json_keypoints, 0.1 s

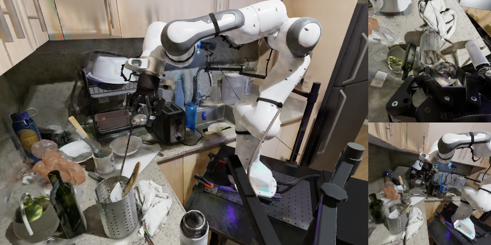R 332 322 516, -4 50 -86, -100 -9 -1, 61. Camera -67 775 818, 40 -79 -46, -89 -45 0
{"arm": {"points": [336.7, 261.2, 619.2, 372.4, 325.3, 516.0, 291.3, 317.9, 515.4]}}

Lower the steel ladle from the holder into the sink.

{"arm": {"points": [334.0, 253.1, 624.0, 350.4, 310.5, 517.8, 308.7, 307.4, 518.0]}}
